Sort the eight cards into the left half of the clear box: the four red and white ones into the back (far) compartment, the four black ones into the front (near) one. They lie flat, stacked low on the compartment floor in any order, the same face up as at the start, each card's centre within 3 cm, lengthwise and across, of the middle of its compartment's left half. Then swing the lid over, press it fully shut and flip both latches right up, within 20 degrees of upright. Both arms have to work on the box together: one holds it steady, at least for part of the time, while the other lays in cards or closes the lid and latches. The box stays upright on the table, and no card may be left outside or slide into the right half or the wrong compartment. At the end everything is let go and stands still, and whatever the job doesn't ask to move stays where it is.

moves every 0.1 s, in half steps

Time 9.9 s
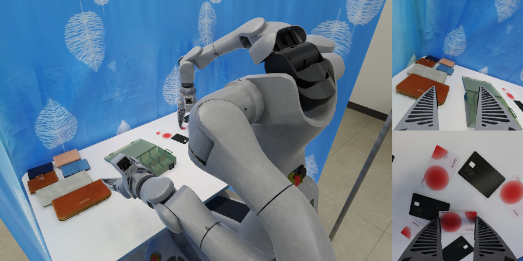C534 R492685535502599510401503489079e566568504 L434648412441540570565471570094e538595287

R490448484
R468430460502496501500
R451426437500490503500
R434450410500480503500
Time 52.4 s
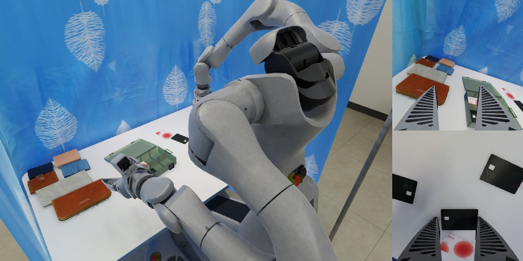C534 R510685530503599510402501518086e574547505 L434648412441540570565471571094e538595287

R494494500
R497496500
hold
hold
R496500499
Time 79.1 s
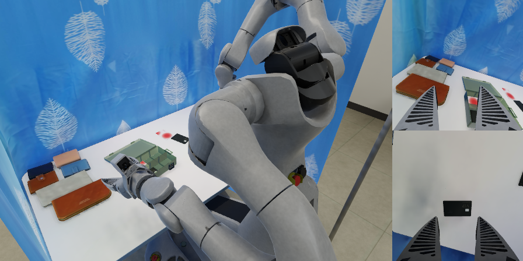C534 R540672505512597521412500547088e582526499 L434648412441540570565471571094e538595287

R502552501
R504560498
R503554497
R500538497
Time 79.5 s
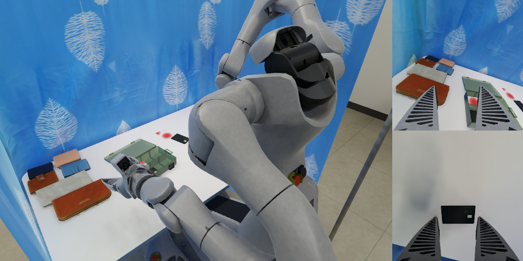C534 R541682505512597521412500548088e579534502 L434648412441540570565471571094e538595287

R497526497
R496516499
R494512500e503518505
R492508501e505518507
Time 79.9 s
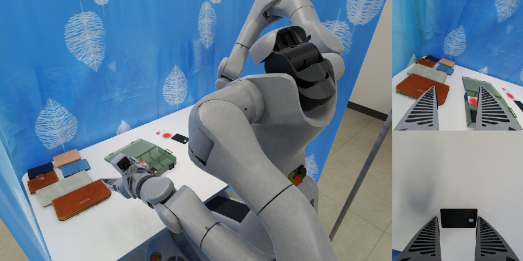C534 R541685505512597521412500547088e578537503 L434648412441540570565471571094e538595287

R496508499
R496508499
R493506502
R492504504
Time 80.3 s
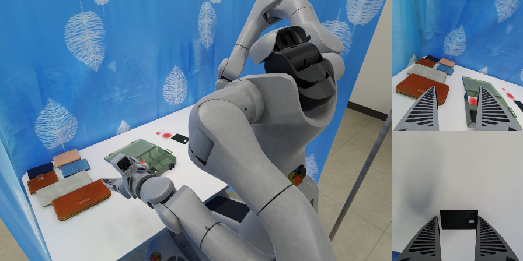C534 R541686504512597521412501548087e578539504 L434648412441540570565471571094e538595287

R492500501
R493500502
R493500502
R493500502
R493500502
R493500502
R493500502
R493500502
R493500502
R493500502
R493500502
R493500502
R494498500
R497496500
R498498499499498502489
R500500500500498500489
R497500497500500500494
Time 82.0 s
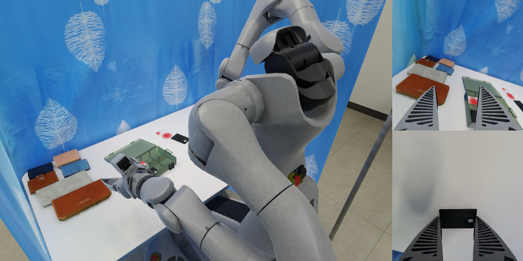C534 R541685505512597522412500547077e579538503 L434648412441540570565471571094e538595287

R497500497
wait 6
R501498498
R501494498
R500494500500500500509
R500496500500500500509
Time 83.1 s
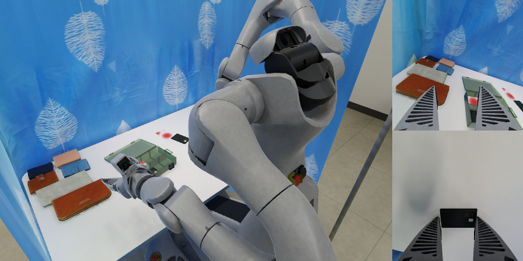C534 R541685505512597521412500547081e579538503 L434648412441540570565471571094e538595287

R500498500499500502507
hold
hold
hold
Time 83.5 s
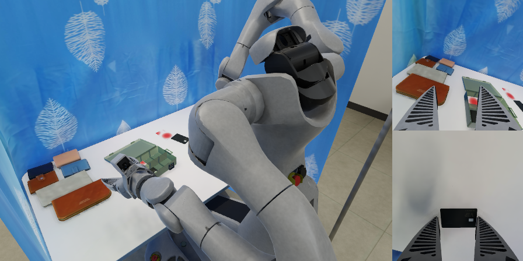C534 R541684504512597521412500548085e579538503 L434648412441540570565471571094e538595287

hold
R497502500500496500500
R496504499
R498506499
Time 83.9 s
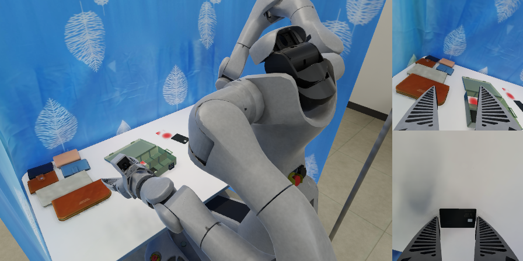C534 R541685504511597521411500546085e579538503 L434648412441540570565471571094e538595287

R500508497
R497506500
R497504503
R497502503
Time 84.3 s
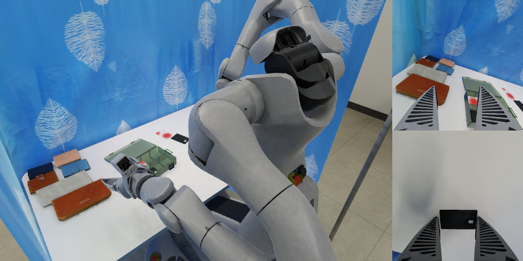C534 R541686504512597521411501546085e579538503 L434648412441540570565471571094e538595287

hold
hold
hold
R497502500
R499504502
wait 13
R500502500
R500500500
hold
hold
hold
hold
R500500500502500501491
R500500500502500501491
R500500500500500500494
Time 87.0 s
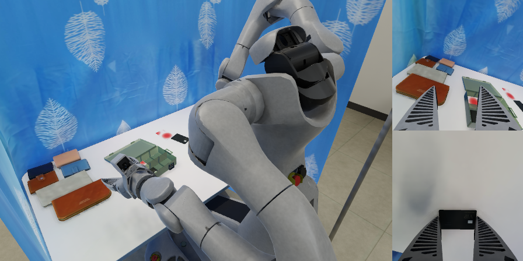C534 R541685505511597522411500546079e579538503 L434648412441540570565471571094e538595287

R500500500
hold
hold
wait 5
R494476495
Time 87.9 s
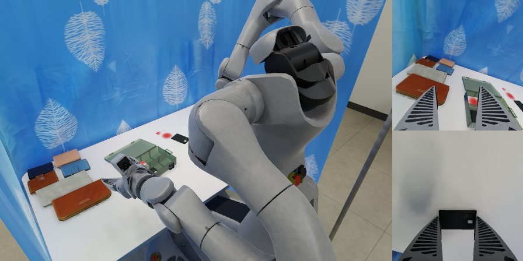C534 R541685505511597521411500546079e579538503 L434648412441540570565471571094e538595287

R485450490
R459434471502492501500
R440432457502486501500
R422456444501470498500
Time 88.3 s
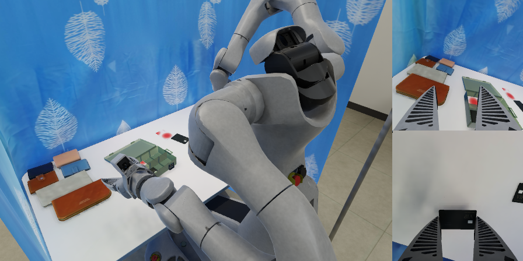C534 R531673498509597522408499539079e574531500 L434648412441540570565471571094e538595287

R406480434501458498500
R397498423501452498500
R398506419500450497500
R397508418498450499500
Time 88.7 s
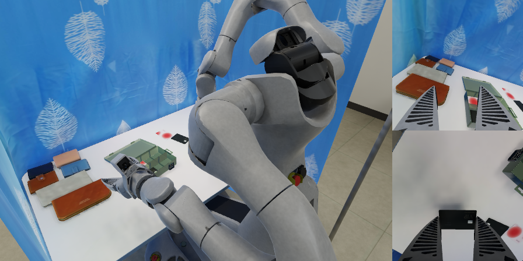C534 R509671484501597525400500507079e557529493 L434648412441540570565471571094e538595287

R395506417498450499500
R394506415500448497500
R394508415500448497500
R395508414498450499500
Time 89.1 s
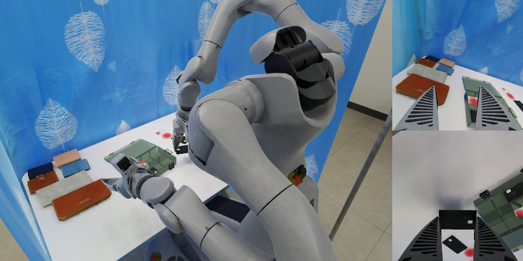C534 R490671470494597524403500475079e544530485 L434648412441540570565471571094e538595287

R395506414498450499500
R393506412500450500500
R393506412498450499500
R404508419498454499500
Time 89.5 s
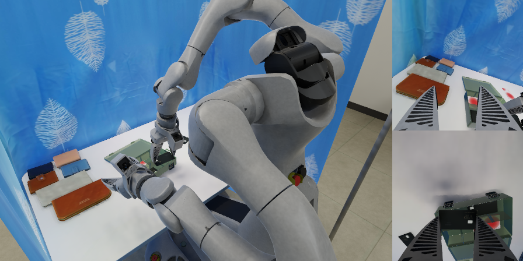C534 R465672453485597521420501440079e532535475 L434648412441540570565471571094e538595287

R413508424498458499500e463558479
R440506441498470499500e475556492
R464510456497480497500
R484506476497490497500
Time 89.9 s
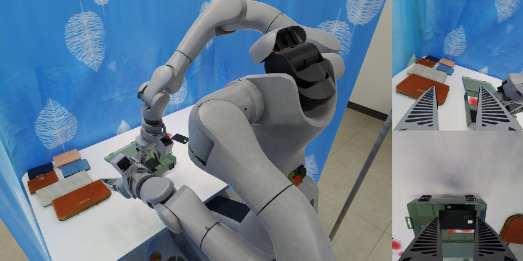C534 R453672444482597518433501426079e527543472 L434648412441540570565471571094e538595287

R494504485
R499502492
R502502491
R502502491
R501500493
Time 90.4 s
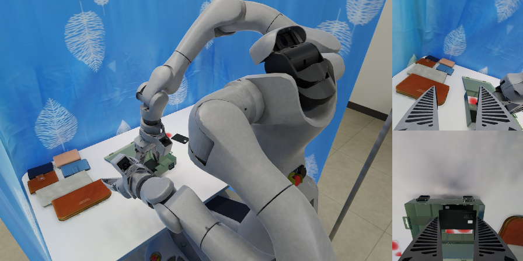C534 R453673443482597517434501425079e527544472 L434648412441540570565471571094e538595287

R501500493
R501500496
hold
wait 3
R500520500
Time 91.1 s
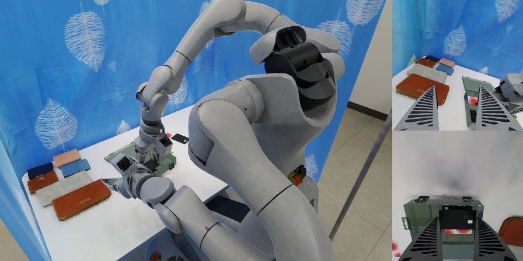C534 R453673442482597516434501425079e527545472 L434648412441540570565471571094e538595287

R500540500
R499546504
R497542503e500554516
R497532503e503554521
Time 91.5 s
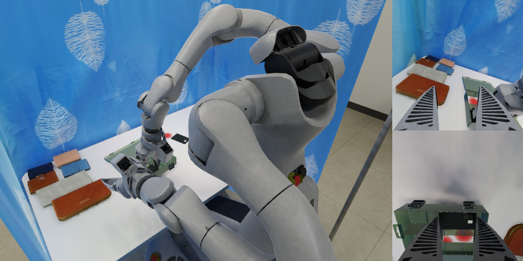C534 R453680443482597517435501424079e526550472 L434648412441540570565471571094e538595287

R500528500
R497514503499502502508
R496504505500500503508
R498500506502500501506
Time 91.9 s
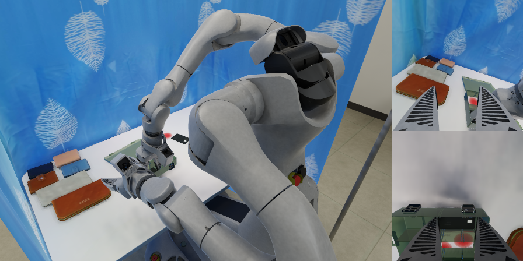C534 R453683441482597516434500425085e526555474 L434648412441540570565471571094e538595287

R498500509
R498500509
R496500507
R498472506
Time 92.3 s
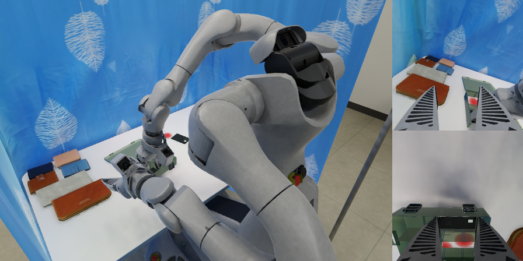C534 R453683442482597516434501425086e526554474 L434648412441540570565471571094e538595287

R497446503
R503434505500504500460e518476523
R507436514500508500460e522482527
R514462536497520500460
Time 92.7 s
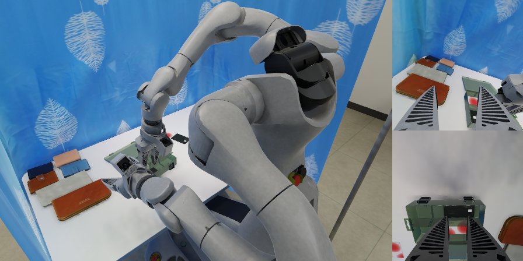C534 R454672443483597517432501426042e529551477 L434648412441540570565471571094e538595287

R523484553496532502465
R535496577494546500473
R542502593494554498495
R545504601494558498506
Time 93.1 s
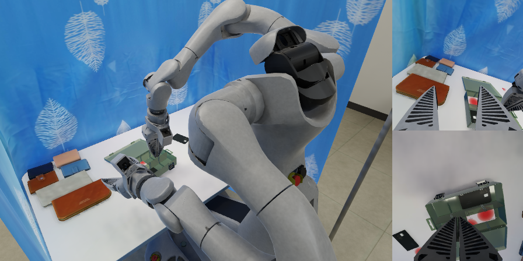C534 R461671460488598518412498453003e536550485 L434648412441540570565471571094e538595287

R548508601493560499500
R550508602493560499500
R548508601493560499500
R549508599493562499500
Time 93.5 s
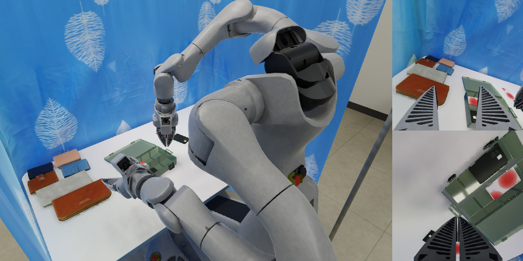C534 R470672479496598517400498492003e545552493 L434648412441540570565471571094e538595287

R548508601494562500500
R548508601494560500500
R548508601493560499500
R545508593493556499500e533512520
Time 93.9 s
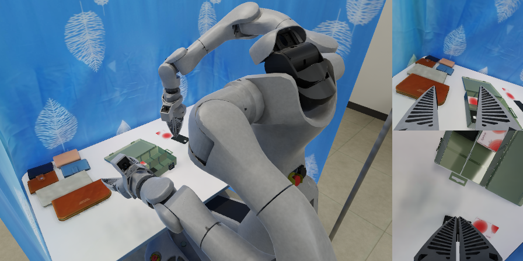C534 R479673499503599513406498533003e552555499 L434648412441540570565471571094e538595287

R541508582493550499500e527510515
R525502560497536500500
R519502542498524499500
R513504516498512499500
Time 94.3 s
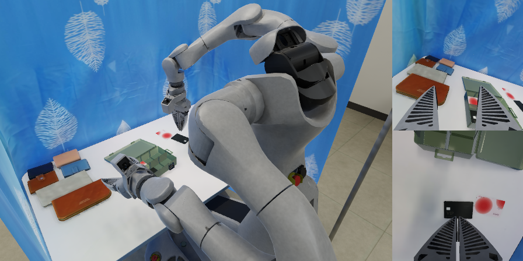C534 R483673510505599510415499552003e556556500 L434648412441540570565471571094e538595287

R507504504
R504504498
R503502497
R503502497
hold
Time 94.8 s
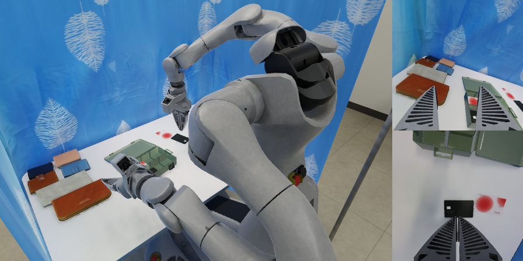C534 R484674510506599510416500554003e556557501 L434648412441540570565471571094e538595287

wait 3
R501520498
R503540497
R504546498
R501540498
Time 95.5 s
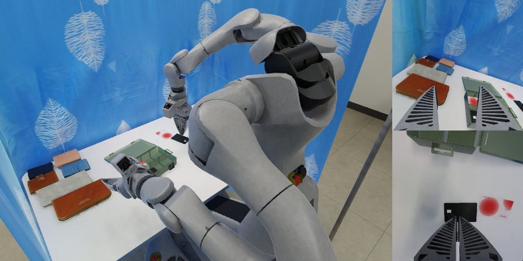C534 R485680509506599509416500555003e555561501 L434648412441540570565471571094e538595287

R499530502
R499522502
R497514503
R496510502
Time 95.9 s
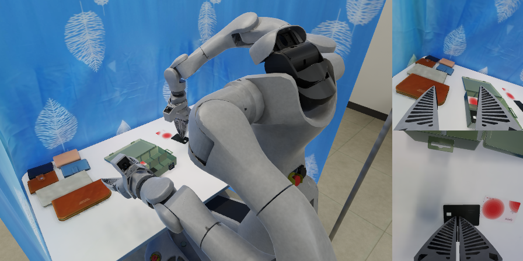C534 R485684510506599509416500555003e555563500 L434648412441540570565471571094e538595287

R496508502
R496506502
R496506502
R496506502
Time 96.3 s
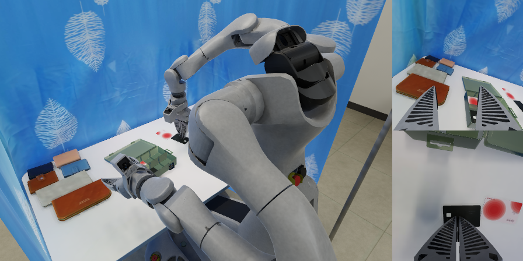C534 R485686510506599509416500555003e555564500 L434648412441540570565471571094e538595287

R509504486
R522504471
R516476472
R500500500500500500500
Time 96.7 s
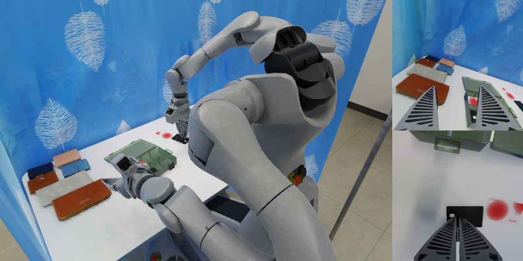C534 R487685507506599510416499554003e556563501 L434648412441540570565471571094e538595287

R500500500500500500500
hold
R501496493
R498496499
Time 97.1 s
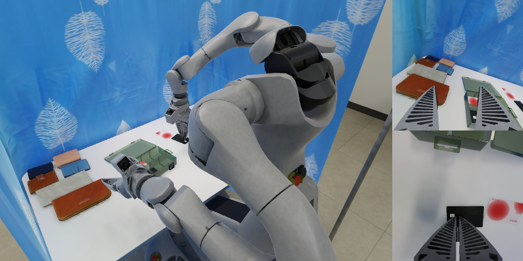C534 R487685508506599510416499555003e556563501 L434648412441540570565471571094e538595287

R498496499
hold
hold
hold
hold
R498502499
hold
R498504499
R498504499
R498504499
hold
hold
hold
hold
hold
R499498502
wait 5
R504498498
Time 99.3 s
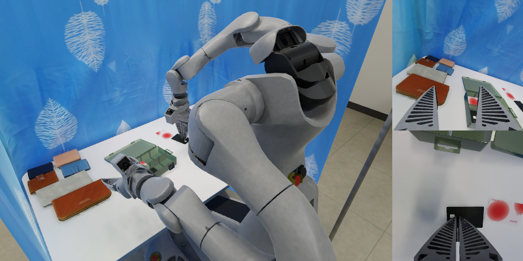C534 R487685507506599510416499554003e556563501 L434648412441540570565471571094e538595287

R507498495
R511498493
R514498493
R514498493
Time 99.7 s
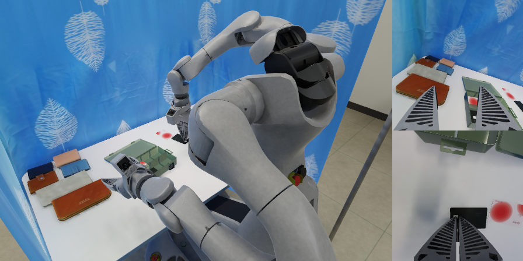C534 R489685506506599510416499554003e557562501 L434648412441540570565471571094e538595287

R514498493
R512500492
R511500493
R507498498
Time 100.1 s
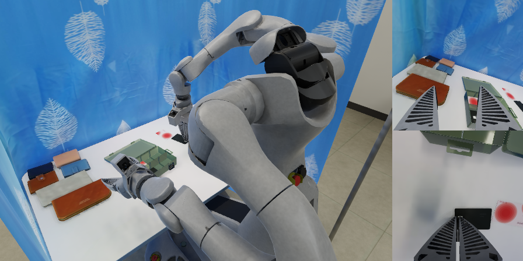C534 R491685504506599510416499554003e558562502 L434648412441540570565471571094e538595287

R504498501
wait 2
R500500503
R498500506
R498502506
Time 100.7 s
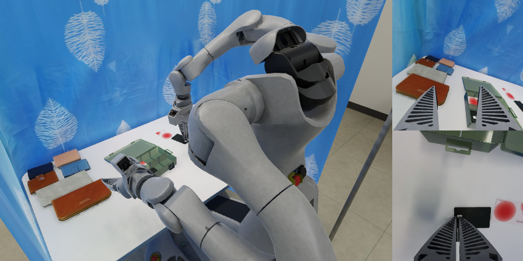C534 R490685505506599510416499554003e558562502 L434648412441540570565471571094e538595287

hold
R500504497
R501506496
R501506496
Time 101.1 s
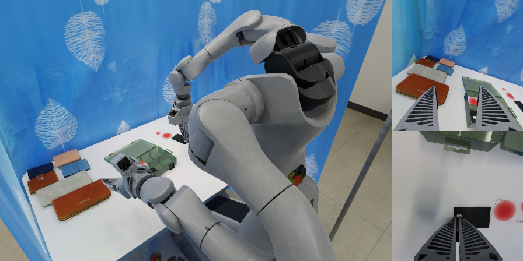C534 R491685505506599510416499555003e558562502 L434648412441540570565471571094e538595287

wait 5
R499502502
R503502500
R507502495
R511502493
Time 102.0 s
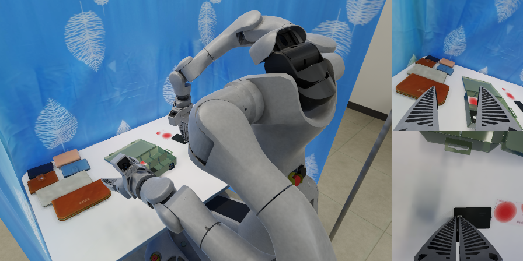C534 R490686505505599510416499554003e558562502 L434648412441540570565471571094e538595287

R516502490
R520502488
R524502487
R523502488
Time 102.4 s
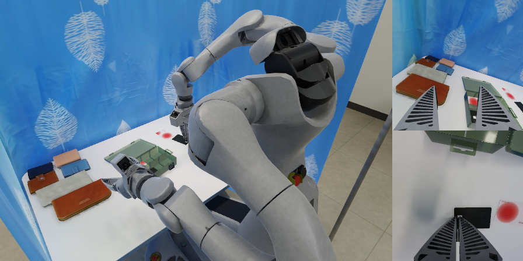C534 R492686503504599511416498553003e560562502 L434648412441540570565471571094e538595287

R522502490
R518502491
R515502494
R512502495
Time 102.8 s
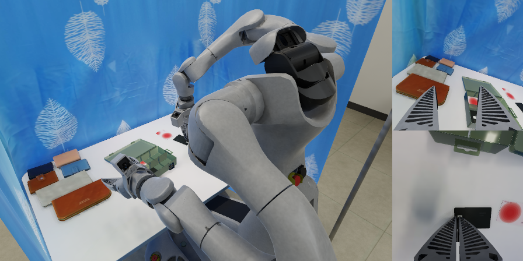C534 R493686503504599511416498554003e561562503 L434648412441540570565471571094e538595287

R511502496
R511502496
R511502496
R511502496
R511502496
R511502496
R511502496
R511502496
R511502496
R511502496
R515500494
R519500493
R512480495
R504462501
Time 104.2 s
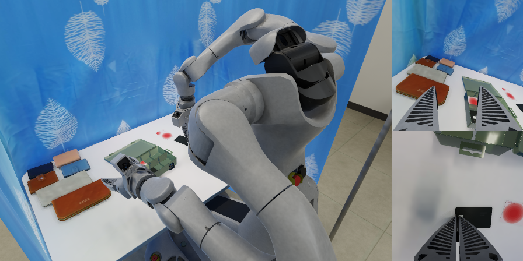C534 R495684501506599510416499554003e561561503 L434648412441540570565471571094e538595287

R477456518500500500540
R454462524500500500540
R449472523499498502540
R459480518499498502540
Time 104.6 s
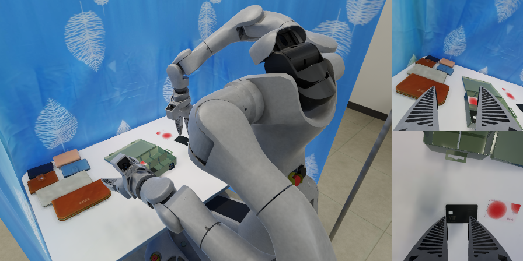C534 R488678505506599508416500554057e558558501 L434648412441540570565471571094e538595287

R478488510500498500538
R490494505502498501522
R499498502500500500508
hold
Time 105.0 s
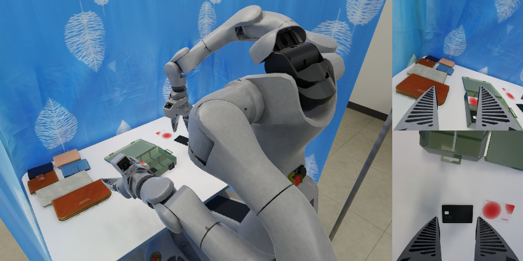C534 R486677505506599508415500553086e556558501 L434648412441540570565471571094e538595287

hold
hold
hold
R498512499
R498526499
